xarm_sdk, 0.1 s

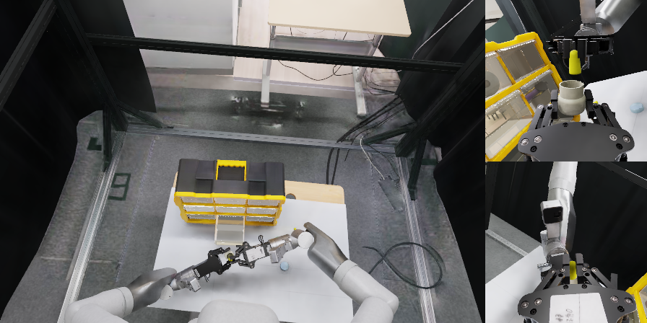R 289 45 229, -40 91 3, 83 35 44, 8. L 313 66 173, 47 -82 31, -70 -57 -43, 33. Camera 56 15 1346, 48 3 -87, 10 -99 2
right.set_servo_cartesian([289.1, 44.6, 228.7, 85.9, -64.0, -152.5])
right.set_gripper_position(92)
left.set_servo_cartesian([312.9, 66.2, 173.2, -53.9, -57.7, 178.2])
left.set_gripper_position(400)

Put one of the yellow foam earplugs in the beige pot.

right.set_servo_cartesian([294.7, 43.6, 220.4, 83.2, -59.7, -149.5])
right.set_gripper_position(94)
left.set_servo_cartesian([312.9, 66.2, 173.2, -54.0, -57.7, 178.3])
left.set_gripper_position(0)
